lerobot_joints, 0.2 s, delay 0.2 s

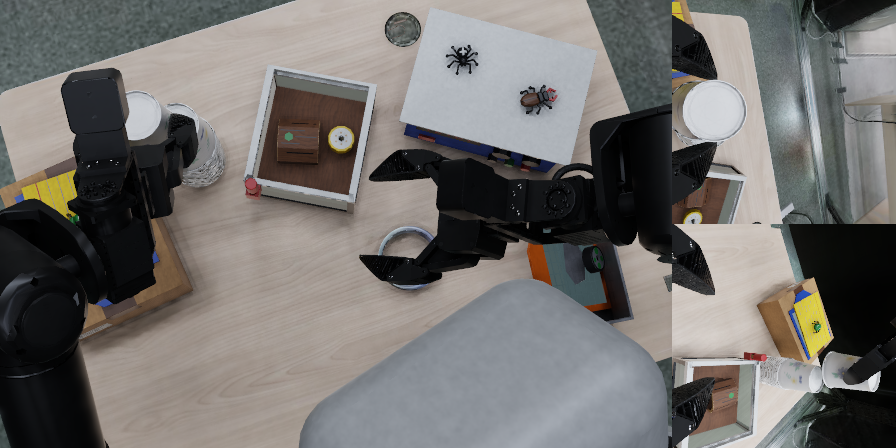R joints -58 -66 99 -131 -54 18 -8, 310 -34 212, 32 69 -64, 91 -42 0, 81. L joints -12 15 -2 -123 70 88 51, 475 162 247, 63 -13 -77, -20 -98 0, 62. Camera 157 50 1233, 15 -5 -99, -31 -95 0
{"right_j1.pos": -58.0, "right_j2.pos": -65.7, "right_j3.pos": 99.4, "right_j4.pos": -130.8, "right_j5.pos": -53.9, "right_j6.pos": 18.4, "right_j7.pos": -8.1, "right_grip.pos": 88, "left_j1.pos": -11.7, "left_j2.pos": 15.3, "left_j3.pos": -1.8, "left_j4.pos": -122.8, "left_j5.pos": 69.7, "left_j6.pos": 88.0, "left_j7.pos": 51.3, "left_grip.pos": 67}

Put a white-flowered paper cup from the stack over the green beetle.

{"right_j1.pos": -58.0, "right_j2.pos": -65.7, "right_j3.pos": 99.4, "right_j4.pos": -130.8, "right_j5.pos": -53.9, "right_j6.pos": 18.4, "right_j7.pos": -8.1, "right_grip.pos": 88, "left_j1.pos": -4.3, "left_j2.pos": 20.4, "left_j3.pos": 3.8, "left_j4.pos": -126.2, "left_j5.pos": 76.7, "left_j6.pos": 81.4, "left_j7.pos": 56.7, "left_grip.pos": 62}
